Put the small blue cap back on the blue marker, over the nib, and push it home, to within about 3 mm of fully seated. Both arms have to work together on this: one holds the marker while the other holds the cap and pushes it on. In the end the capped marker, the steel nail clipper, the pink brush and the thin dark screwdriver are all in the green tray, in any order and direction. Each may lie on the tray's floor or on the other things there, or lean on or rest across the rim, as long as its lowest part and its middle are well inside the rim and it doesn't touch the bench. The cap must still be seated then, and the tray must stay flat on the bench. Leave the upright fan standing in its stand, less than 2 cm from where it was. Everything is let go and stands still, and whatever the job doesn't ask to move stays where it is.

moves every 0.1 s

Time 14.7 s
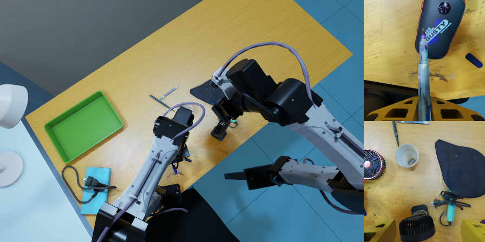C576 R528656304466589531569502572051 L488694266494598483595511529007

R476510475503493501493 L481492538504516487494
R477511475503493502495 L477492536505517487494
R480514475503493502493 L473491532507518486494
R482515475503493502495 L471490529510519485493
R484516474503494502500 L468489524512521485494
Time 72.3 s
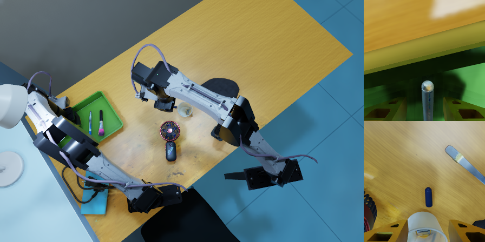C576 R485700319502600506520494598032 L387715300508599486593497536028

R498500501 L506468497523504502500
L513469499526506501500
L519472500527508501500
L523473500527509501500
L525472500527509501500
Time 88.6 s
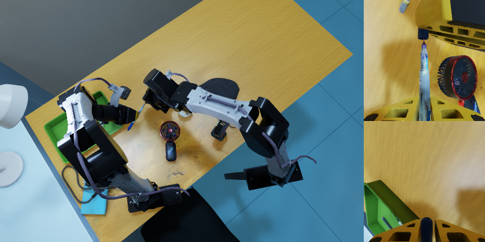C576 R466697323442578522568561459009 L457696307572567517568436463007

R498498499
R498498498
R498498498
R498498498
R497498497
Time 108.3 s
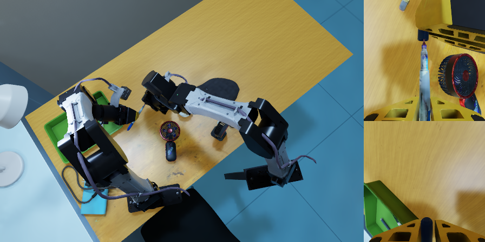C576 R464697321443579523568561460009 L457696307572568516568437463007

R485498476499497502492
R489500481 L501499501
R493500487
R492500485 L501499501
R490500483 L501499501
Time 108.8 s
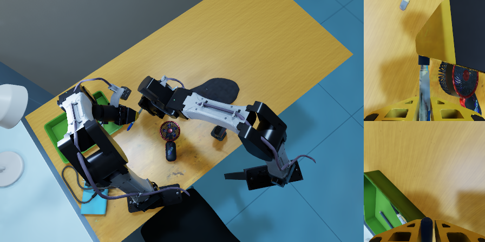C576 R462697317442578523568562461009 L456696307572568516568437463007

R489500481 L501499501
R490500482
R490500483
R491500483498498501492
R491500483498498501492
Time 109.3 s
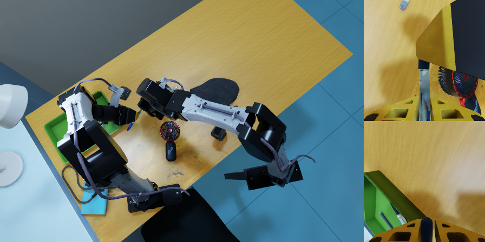C576 R462697317443578524568562461009 L456696307572568517568436464007

R491500483498498501492
R490500483498497501492
R491500484497497502492 L501499501
R491500485497496502492 L501499502
R492500485497496502492 L501499502
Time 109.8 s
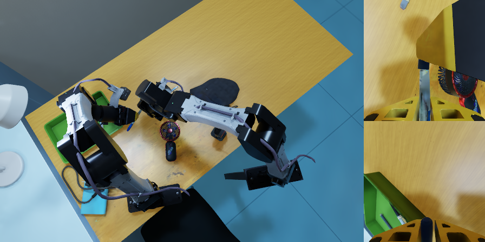C576 R462697316444579526568562460009 L456696306572567517568436464007

R492500486497496502492 L501499502
R493500486497496502492 L501499502
R493500487497496502492 L502499503
R493500487497495502492 L502499503
R493500487497495502492 L502499503
R493500487497495502492 L502499503
R493500487497495502492 L502499503
R493500487497495502492 L502499503
R493500487497495502492 L502499503
R493500487497495502492 L502499503
R493500488497495502492 L502499503
R493500488497495502492 L502499503
R496500493497495502492 L502499503
R498500496497495502492 L502499503
R500500499497495502492 L502499503
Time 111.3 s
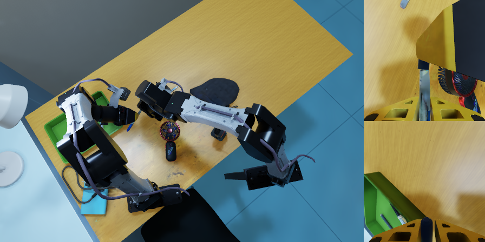C576 R462697316444579526567562459009 L456696306572567516568436464007

R501500501498495502492 L502499503
R503501504498495501492 L502499503
R504501506498496501492 L502499502
R504501507499497501492 L502499502
R505501509 L502499502
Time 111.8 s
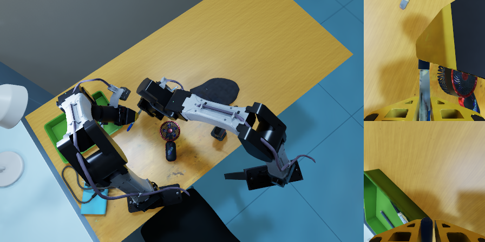C576 R462696316442578523568562460009 L456696306572567517568436464007

R507501511 L501499501
R506501510 L501499501
R506501510
R506501509
R506501509
R506501509
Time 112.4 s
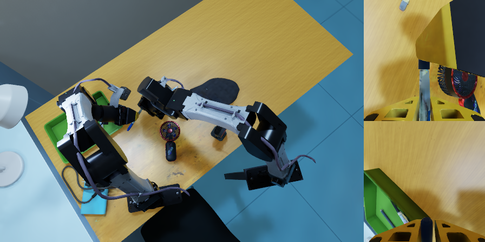C576 R462696317442578522568562460009 L456696307572567517568436464007

R506501509
R505502509
R505502508
R504502507
R504503506
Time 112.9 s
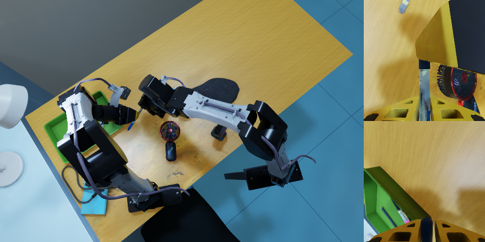C576 R462696317440578520568562461009 L457696307573566518567436464007

R504503506
R504503506
R504503506
R504503505
R504503505
R503503504
R503503503
R502502502
R502502502
R502502502
R502502502
R502502502
R502502502
R502502502
R502502501
R502502501
R502502501
R501502501
R501502501
R501501501
R501502501
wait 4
R504501506
R507501512
R509501514
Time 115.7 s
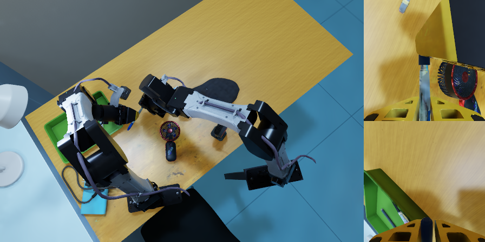C576 R463696319441578521568562461009 L457696307572567517568436463007

R510501516500501500492
R505500510
R500499503
R495498496499497501492
R493498493499496501492
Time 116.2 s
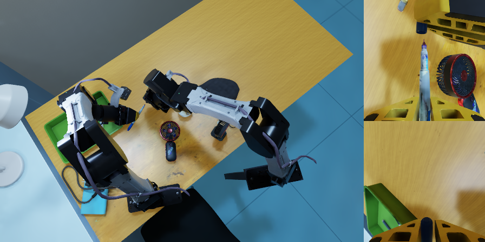C576 R466697323443579524567561459009 L457696307572567517567436463007

R492497491499495502492
R490497489499495502492
R489497487499495502492
R487497484499495502492
R485497480498495502492
R485496480498496502492
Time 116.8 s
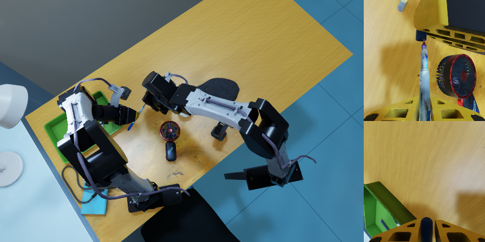C576 R466697322444579525568561460009 L457696307573567517567436463007

R486496482498496503492
R485496479497495503492
R485496480497495503492
R485495481497495504492
R484495478497495504492
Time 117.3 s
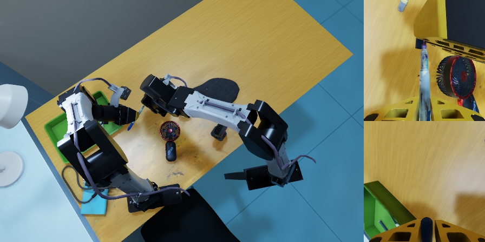C576 R465698320445579527568561460009 L457696307573567517567436464007

R483495476496494504492
R483495477496494504492
R483495477496493504492
R483495477496493504492
R483495477495492505492
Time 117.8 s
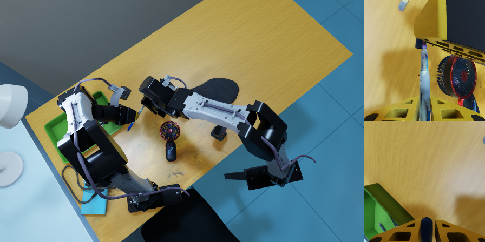C576 R465698320446579529568561459009 L457696307572567517568436464007

R483495477495492505492
R483495477495492505492
R484495478495492505492
R484495479495492505492
R485495480495492504492
R486495481495493504492 L502499501
R486495482495493504492 L502499502
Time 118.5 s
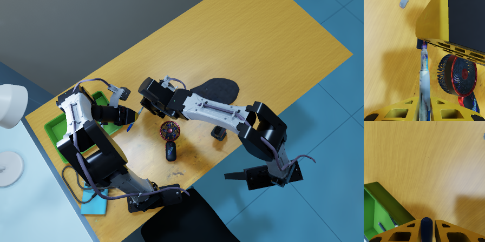C576 R464698319446579529568561459009 L456696306572568516568436465007

R487494483495493505492 L503499502
R487494483496493505492 L503499503
R487494483496493504492 L503499503
R487495483495493504492 L503499503
R487494483496493504492 L503499503
R487494483496493505492 L503499503
R487494483496493505492 L503499503
R487494483495493504492 L503499503
R487495483495493504492 L503499503
R487494483496493504492 L503499503
R500500500500500500492 L503498503
L503498503
L503498503
L503498503
L503499503
L503498503
L503498503
L503499503
L503499503
L503499502
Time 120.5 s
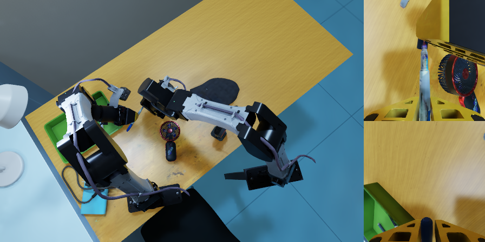C576 R464698319447579530568561459009 L456696306572568516568436464007

L502499502
R499500498 L502498502
R499500498 L502499501
R501500501 L502499501
R503500505 L502499501
R503498507497496502492 L502499501
R503497508496494504492
R502496509496493504492
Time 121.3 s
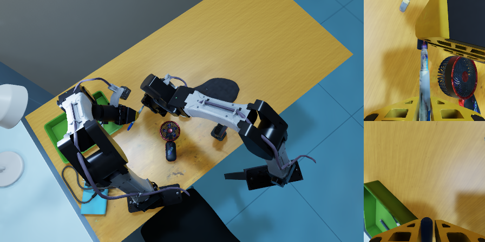C576 R465698320444579524567561458009 L457696307572567517568436464007

R503496511498495503492
R505497512500498501492 L499500498
R504498512 L499501497
R504498513 L498502497
R505498514503502499492 L498502497
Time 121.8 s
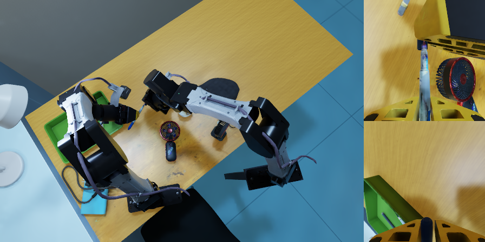C576 R465697321441578519567561458009 L457695308573566518567436463007

R505498514503502499492 L498502497
R505498513503502499492 L498502497
R505498513503502499492 L498502497
R505499513503502499492 L498502497
R505498513503502499492 L498502497
R505499513503503499492 L498502497
R504499513503503499492 L498502497
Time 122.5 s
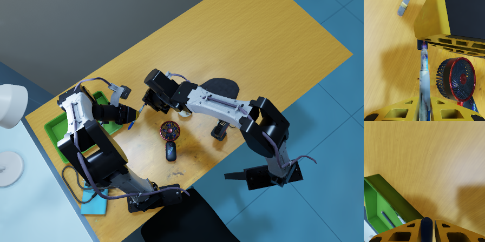C576 R465697321440578518568561459009 L457695308573566518567436463007

R504499512503503498492 L498502498
R504499512503503499492 L498502498
R503499511503503499492 L498502497
R503499509503503499492 L498502497
R503499509502503499492 L498502498
R502499508502503499492 L498502498
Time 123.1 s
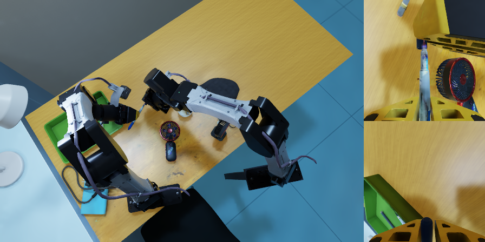C576 R465697322440578518568561460009 L457695308573566518567436463007

R502499507502503500492 L498502498
R502499505 L498502497
R502499503 L498502498
R502500502 L498502498
L498502498
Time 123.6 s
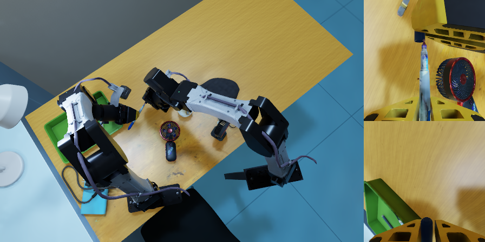C576 R465697323441578520568562460009 L457695308573566518567436463007

L498502498
L499502498
R503502497
R503503496 L501498502
R502503496 L501497503
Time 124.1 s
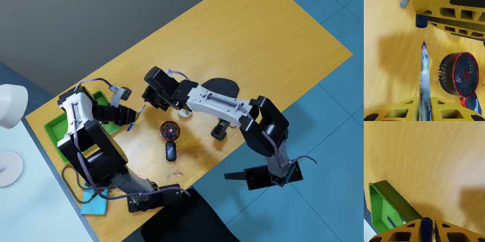C576 R465696324440577522566563460009 L457696306572568516568437463007

R502503496 L501497503
R502502496 L501497503
R501502496 L501497503
R501501497 L501497503
R501501497 L501498502
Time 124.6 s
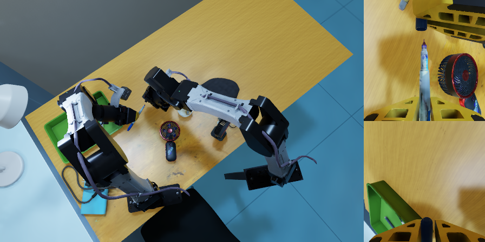C576 R465697324441578522567562459009 L457696307572567516568436463007

R501501497 L501498502
R501500498
hold
R500498499
R499498499
R499497500
R499497500
R500497500
R499495500
R498492500
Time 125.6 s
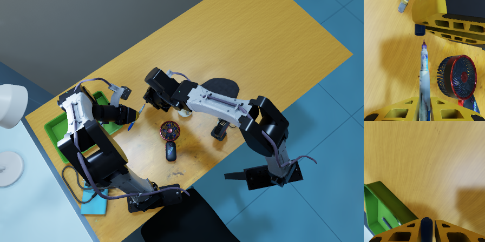C576 R466698323442579521568561459009 L457696307573567517567436463007

R498492499
R496490499501499502492
R495490500502499503491
R495490500502499503492
R495490499501499502492
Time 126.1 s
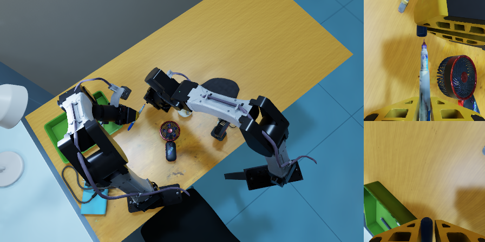C576 R467698323442579521568561458009 L457696307573567517568436463007

R496491499
R495491499
R495491500
R495492500
R496493500
R496493501
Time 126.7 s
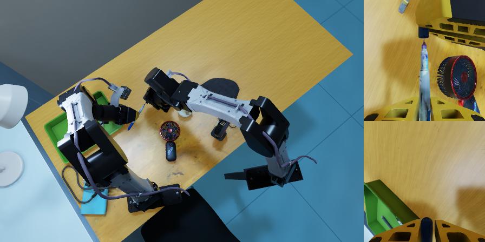C576 R466697323442579521568561459009 L457696307572567517568436463007

R497495501
R499497501
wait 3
R500502500
R500503500
R500503500
R500503499
R499503498
R499503497
R498503496
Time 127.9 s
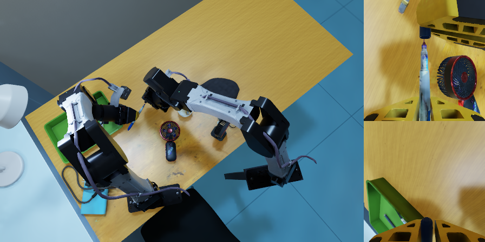C576 R465696323441578521567562460009 L457696307572567517568436463007

R498503496500499500492
R498503496
R499503496
R498503496
R498503495500499500492
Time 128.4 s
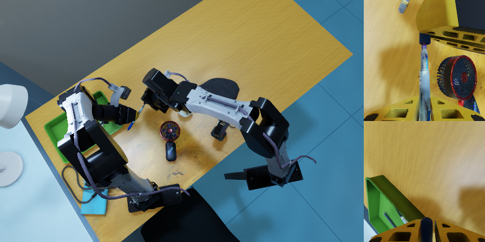C576 R465696322441578520568562460009 L457696307572567517568436463007

R498503496
R499503496
R499503497
R499503497
R499503497
R499503497
R500503497
R500503498
R500503498
R501503498
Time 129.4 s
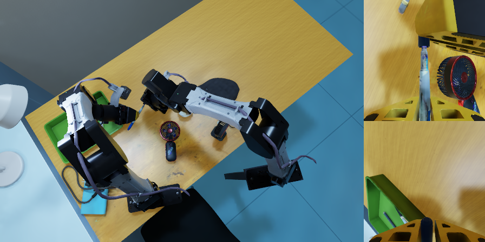C576 R464696321440578521568562461009 L457696307572567517568436463007

R501503499
R501503499
R502502499
R502502500
R502502500
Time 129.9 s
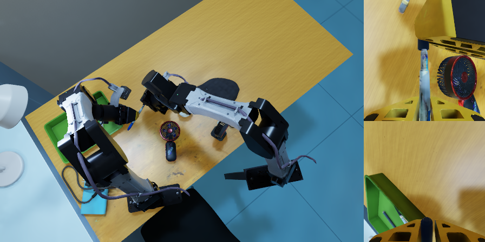C576 R464696321440578520568562461009 L457696307572567517568436463007

R502502501
R502501501
R502501501
R502501501
R502501501
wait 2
R499500498
R497500495
R496500493
R494500490
R493500488
R494500489
R495500491
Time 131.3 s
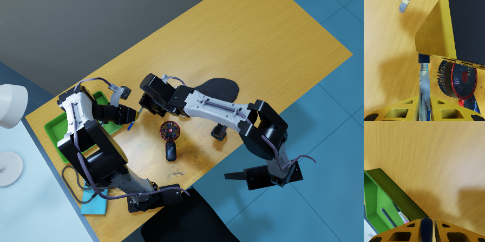C576 R463696318440578520568562461009 L457696307572567517568436463007

R494500489
R493500487
R492500487
R493500488
R495500491
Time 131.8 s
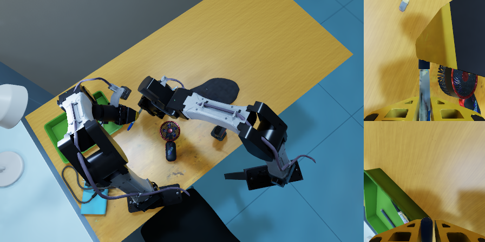C576 R462696317441578522568562461009 L457696307572567517568436463007

R495500491
R495500491
R495500491
R495500491
R495500491
R495500492
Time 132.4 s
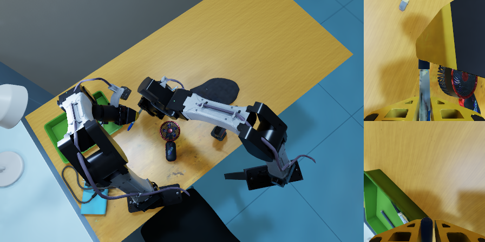C576 R462696317442578523568562460009 L457696307572567517568436464007

R495500492498498501492
R495500492498497501492
R496499493498497501492
R496500493498497501492
R496500493498497501492
R496500493498497501492
R496499494499497501492
R496500494499497501492
R496500494
R497500494
R497500495
R497500495
R497500495
R497500495
R497500495
R497500495
R497500495
R497500495
R497500495
R498500497
R499500499
R499500499499498501531
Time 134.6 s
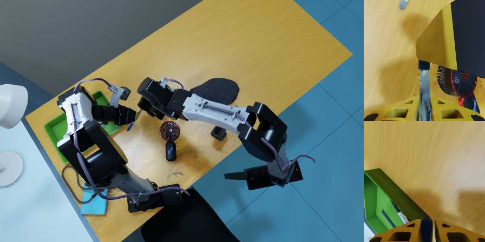C576 R462696316442578523568562460009 L457696307572567516568436464007

R499500499499498501531
R501500503500500500521
R508500518503504498500
R508500518504505498500
R507500518504505498500
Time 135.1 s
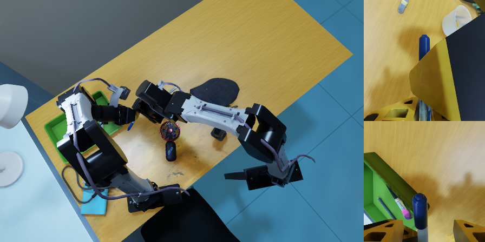C576 R460696311439578516569562461040 L457695307573566518567435464007

R511496518504505498500
R514493517504504498500
R521485516504504499500
R527477516504505499500 L498501499
R534470515503505499500 L497501498
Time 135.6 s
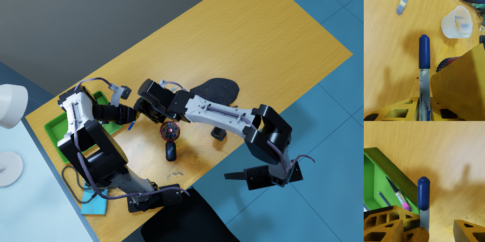C576 R462691310438577514569562463040 L457695307573566517567436463007

R540468519504506498500 L497502499
R533481522504507498500 L497502499
R523494521504507497500 L497502498
R517506518503507496500 L497501498
R516511517502507495500 L498501498
